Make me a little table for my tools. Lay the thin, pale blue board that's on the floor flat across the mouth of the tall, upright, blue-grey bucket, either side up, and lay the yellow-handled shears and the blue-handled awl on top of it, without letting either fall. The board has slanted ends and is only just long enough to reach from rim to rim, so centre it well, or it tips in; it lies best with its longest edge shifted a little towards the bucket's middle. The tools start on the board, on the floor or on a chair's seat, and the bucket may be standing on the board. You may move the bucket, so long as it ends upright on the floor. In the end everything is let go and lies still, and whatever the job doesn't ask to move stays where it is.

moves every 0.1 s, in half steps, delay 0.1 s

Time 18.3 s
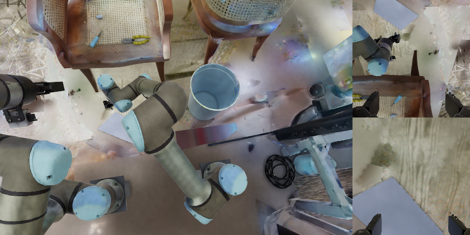C573 R431786350500600497594501534088 L406645316491589545401498484088

R534474509507570495500
R515488504504596498500
R500502500501616498500
R500502500501614498500
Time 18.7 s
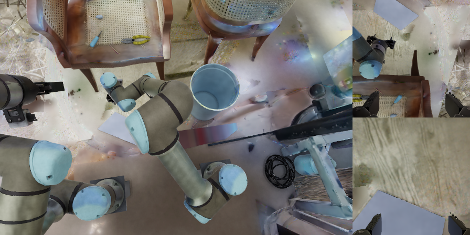C573 R436782351502600499599498486088 L406645316491589545401498484088

R500502500501616498500
R500502500503616500500
R500502497503616500500
R500502497503614500500
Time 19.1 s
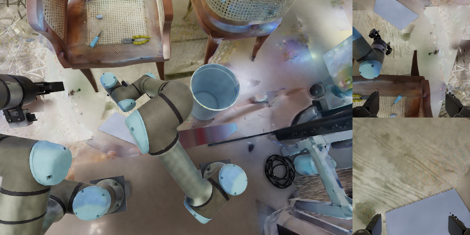C573 R436782352502600499563498423088 L406645316491589545401498484088

R500500500501614498500
R500500500501614498500
R500500500501616498500
R500502500503616500500
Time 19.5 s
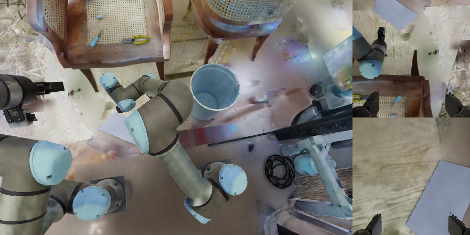C573 R436782352502600499494499400088 L406645316491589545401498484088

R500502500503616500500
R500502500503614500500
R498502499501616498500
R500502497501614498500
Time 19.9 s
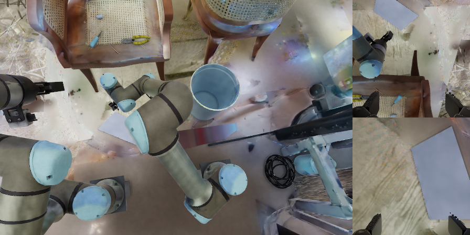C573 R437782352502600499428501431088 L406645316491589545401498484088

R498502499501616498500
R501504498501614498500
R501504498501616498500
R501506498501614498500
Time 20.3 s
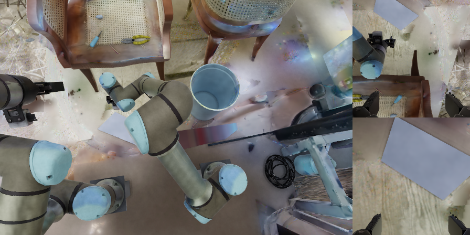C573 R436781352502600499400502498088 L406645316491589545401498484088

R501504498500572500500
R501504498500530500500
R501504498
hold
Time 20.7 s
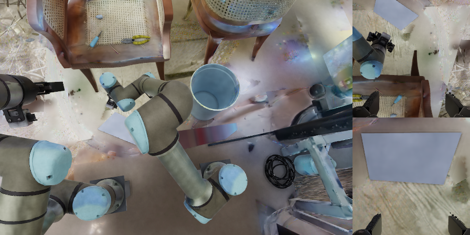C573 R437781352502600499407502538088 L406645316491589545401498484088

hold
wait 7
R495522503
R483578512
R472650519
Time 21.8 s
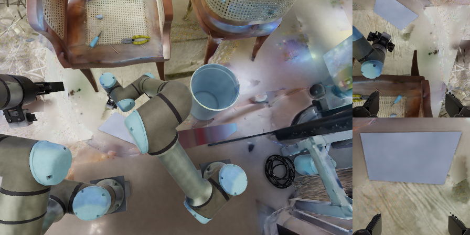C573 R436784352502600499408502538088 L406645316491589545401498484088

R470708515500498500500
R479726504
R491706493
R500642490
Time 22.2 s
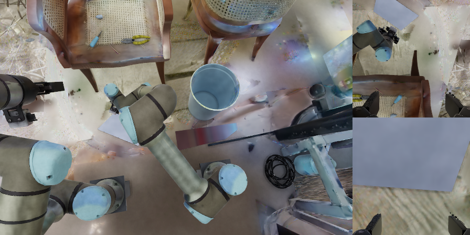C573 R431820354502600499407502537088 L406645316491589545401498484088

R501566493
R501514498
R499500502
hold
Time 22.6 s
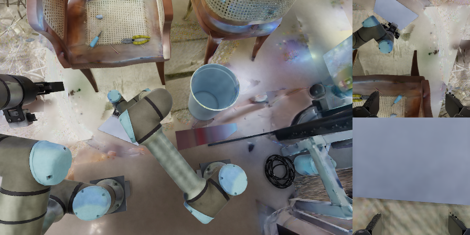C573 R431833353502600499407502537088 L406645316491589545401498484088

hold
hold
hold
L501508508
L507532533496504502500
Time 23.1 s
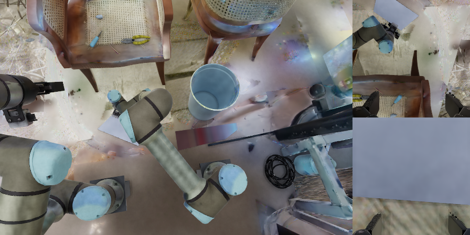C573 R431833353502600499407502537088 L406645316491589545401498484088

L513568567489510504500
L518610596482516506500
L520648610479520507500
L517682613477524507500
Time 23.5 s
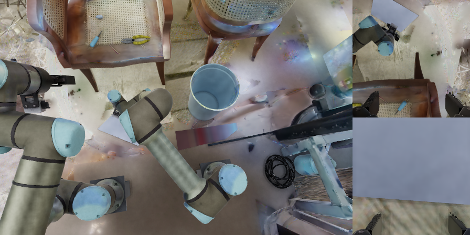C573 R431833353502600499407502537088 L409659329492592539401495491088

L515712604475526506500
L508734586473526504500
L505748561473526502500
L501746534473526502500
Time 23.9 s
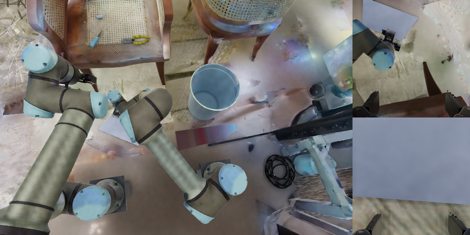C573 R431833353502600499407502537088 L411698347494596526401491509088

L498734509474526500500
L496708489478522498500
L496676476481518498500
L496632473487514497500
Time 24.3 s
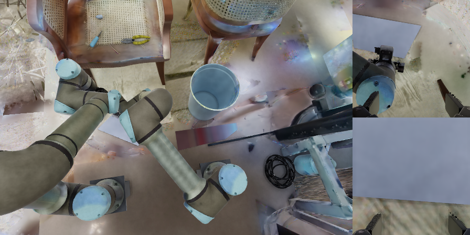C573 R431833353502600499407502537088 L411739349497599511403494525088

L496582479491510498500
L499536489
L500508497
hold
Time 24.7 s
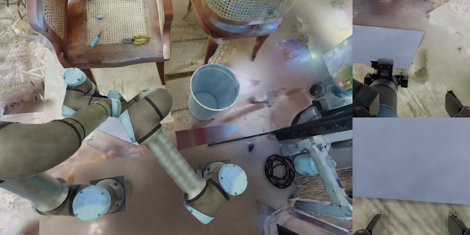C573 R431833353502600499407502537088 L411753346499600506405497531088

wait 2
L499516494
L497560475497502500500
L494610449494506501500
L491642421491508498500
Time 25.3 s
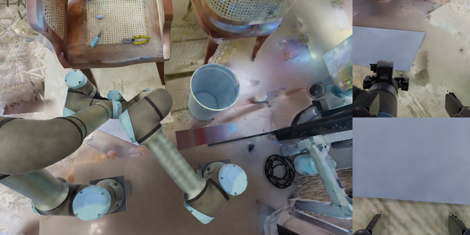C573 R431833353502600499407502537088 L410760343499600506405497532088

L491642408491510498500
L491620408491508498500
L496578435494506498500
L497534469
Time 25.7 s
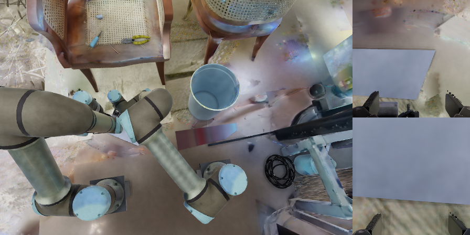C573 R431833353502600499407502537088 L409783328500600501407500537088

L499508492
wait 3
L500506500
L503522500502500501500
L506548502504500501500
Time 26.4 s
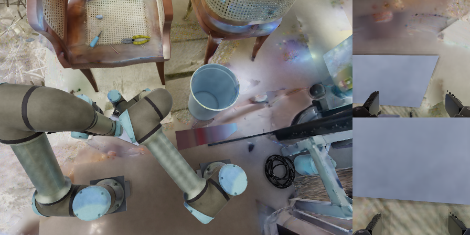C573 R431833353502600499407502537088 L409786326501600500407501537088

L510572500507500498500
L512590494508500496500
L514600486508500496500
L514608473510500497500
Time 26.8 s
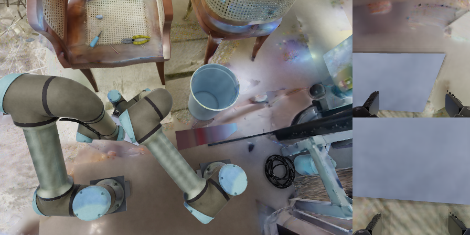C573 R431833353502600499407502537088 L410799325502600504407500537088

L514608463511500496500
L513604452511500496500
L511596445509500495500
L511584442509500495500
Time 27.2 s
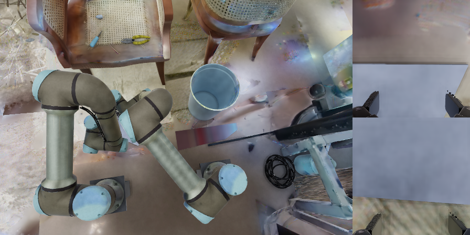C573 R431833353502600499407502537088 L413819318504599511407500537088

L509570441508500496500
L505554445507500498500
L505540455504500498500
L501524473
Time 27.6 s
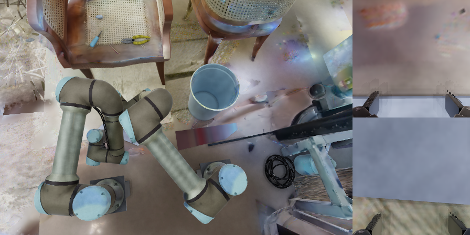C573 R431833353502600499407502537088 L414831308506598516407500537088

L503510487
hold
hold
hold
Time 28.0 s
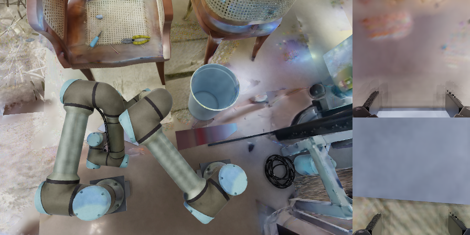C573 R431833353502600499407502537088 L414833306507598517407500537088

hold
R500502500 L500502500
R500504500 L500504500
R500504500 L500506500
R500504500 L500506500
R500504500 L499506502
R499506502 L499506502
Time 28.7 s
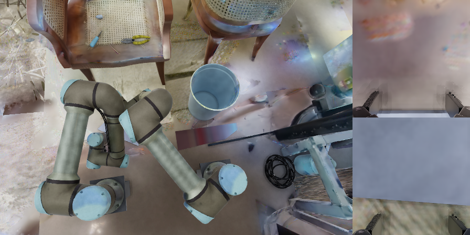C573 R431834353502600499407502537088 L414834305507598517407500537088

L499504502
hold
hold
hold
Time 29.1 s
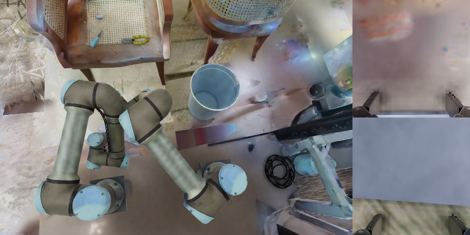C573 R431835353502600499407502537088 L414835306507598517407500537088

hold
hold
hold
L502502501
R500502500
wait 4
L500502500
R500502500 L500502500
L500502500
hold
hold
hold
R500502500 L500502500
hold
hold
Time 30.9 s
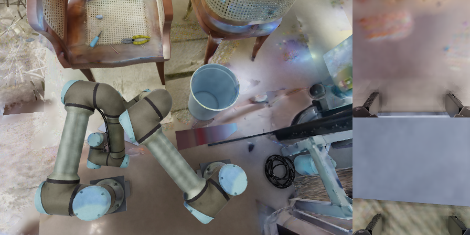C573 R431835353502600499407502537088 L414835306507598517407500537088

hold
hold
hold
R500502500 L500502500
R500504500 L500504500
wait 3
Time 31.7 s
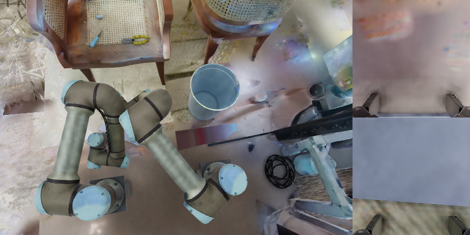C573 R431836353502600499407502537088 L414836306507598517407500537088

hold
R500498497 L500498500
R499496494 L502496501
R499496492 L500496503
R497496490 L500496503
R495496493
R495496493 L500498503
R497496495
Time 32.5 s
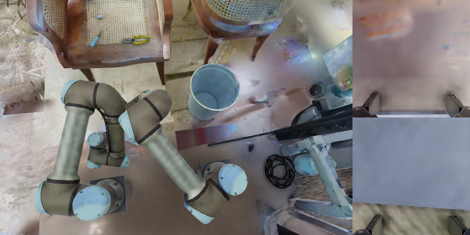C573 R431836352502600499407502537088 L414835306507598517407500537088

R497496495
R497496495 L500500503
R495496493 L502500504
R497496495 L503500505
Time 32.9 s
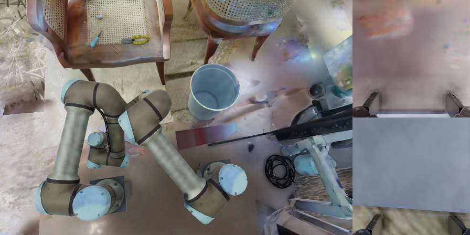C573 R431836351502600499407502537088 L414835306507598517407500537088

R497496495 L503500505
R498496496 L502500504
R497498495 L502502504
R497498495 L501502506
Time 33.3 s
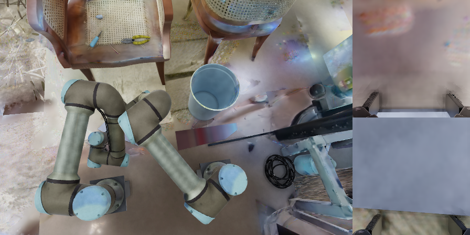C573 R431836350502600499407502537088 L415835307507598517407500537088

R495498496 L502500504
R497498498
R497498498
hold
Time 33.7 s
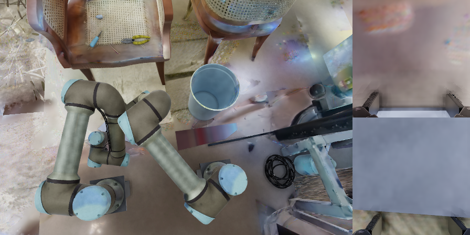C573 R430836350502600499407502537088 L415835307507598517407500537088

hold
R500498497
R498498496
R498498496
hold
hold
hold
hold
R498498499
R497498498
R497498498
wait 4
R498500496
R498500496
R497496495498500506500
R497494495496500512500
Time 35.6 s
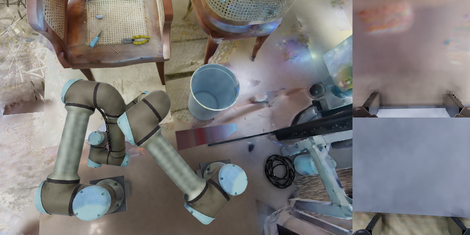C573 R430835349502600499407502538088 L415835307507598517407500537088

R495492493488500518500
R493492492484500520500
R495494493486500514500
R497496495493500505500
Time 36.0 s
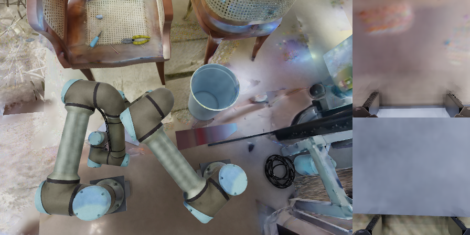C573 R429834348491599493408495538088 L415835307507598517407500537088

hold
hold
hold
hold
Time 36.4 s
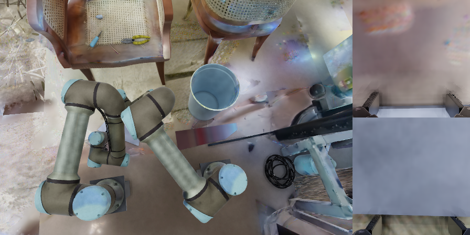C573 R429833348491599491408495538088 L415835307507598517407500537088

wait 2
R497498495490500510500
R493494492482500519500
R492490488474502526500
R492488488474502526500
R492486488473504527500
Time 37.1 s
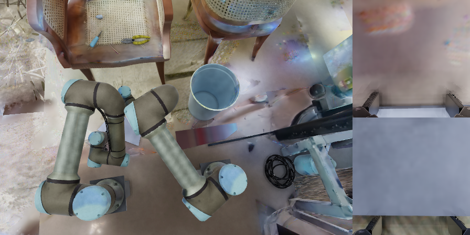C573 R428832347479596481409489540088 L415835307507598517407500537088

R492488488474504526500
R493490487477506525500
R496494486478506524500
R494494488485508522500
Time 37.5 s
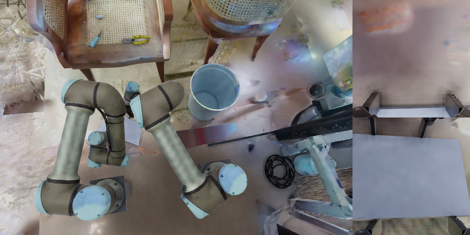C573 R426829346463587467413480545088 L415835307507598517407500537088

R494496488489508520500
R498500496497512510500
R502504501498514503500
R505506504500516500500
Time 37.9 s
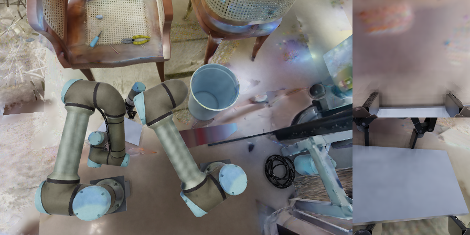C573 R425828345452581466418473551088 L415835307507598517407500537088

R503504505500516503500
R502500501504510511500
R500496497505502517500
R499496492507498521500
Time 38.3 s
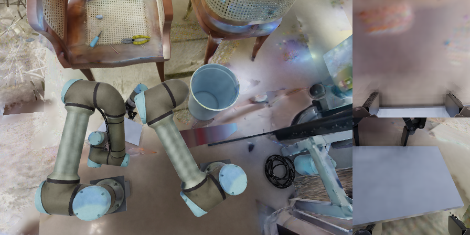C573 R425827346446579471424469557088 L415835307507598517407500537088

R498496493505498522500
R499492494510496526500
R501488496515492530500
R503490490515482522500
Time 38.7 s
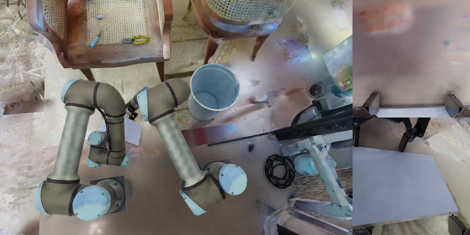C573 R424825345435571474429454553088 L415835307507598517407500537088

R503494487513474516500
R502496481508466509500
R498492486508466509500
R501494483507462508500
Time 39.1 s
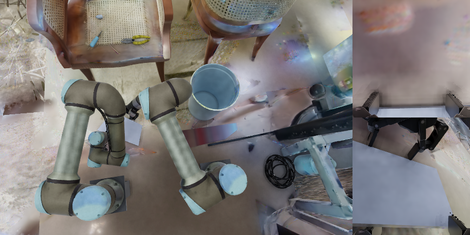C573 R424823342433567468426444537088 L415835307507598517407500537088

R501494483507460508500
R502492481507460511500
R504490483508462512500
R507492482509462515500
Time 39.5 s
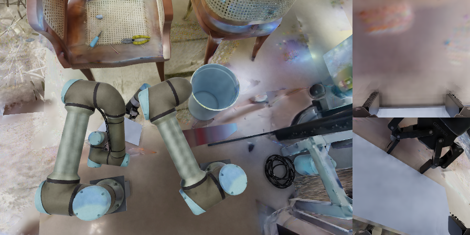C573 R425822338439565454423438515088 L415835307507598517407500537088

R507492482508460512500
R508492483507460513500
R508488483509460515500
R510488485509462517500
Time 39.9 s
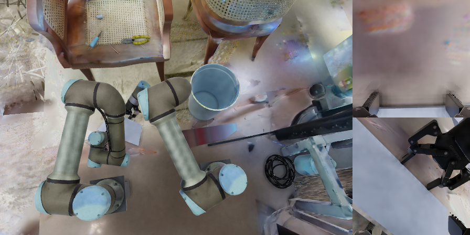C573 R426821334447562443428431493088 L415835307507598517407500537088

R510488485509462517500
R511490486509464517500
R511490486509462520500
R514490486509464520500
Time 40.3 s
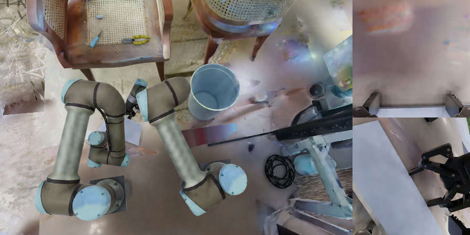C573 R428819331454560434440425473088 L415835307507598517407500537088

R516490487508462522500
R517490485508464522500
R514490488508462525500
R517494488510462523500
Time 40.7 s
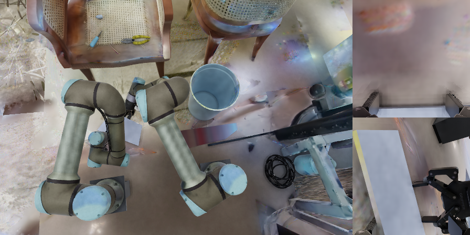C573 R431817329463558427460419457088 L415835307507598517407500537088

R518496494510462523500
R515502494506478512460
R507502498502492504460
R502504497500500500460
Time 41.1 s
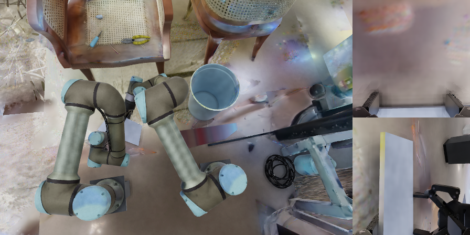C573 R433815327470557424479418447078 L415835307507598517407500537088

R501502498500500500460
R501502498500500500460
R500502500500500500460
R500502500500500500467
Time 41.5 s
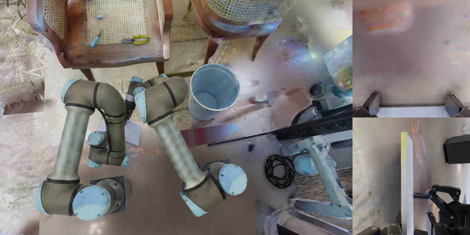C573 R433816327470557424479418447025 L415835307507598517407500537088

R500502500500500500483
R501502498500500500493
R501502498500500500493
R501502498500500500493
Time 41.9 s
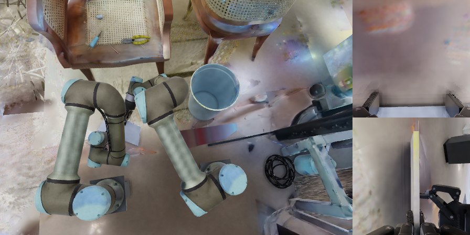C573 R433816327470558424479418446007 L415835307507598517407500537088

hold
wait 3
R503488502 L498488499
R505474507 L498476496
R508446516 L496450492
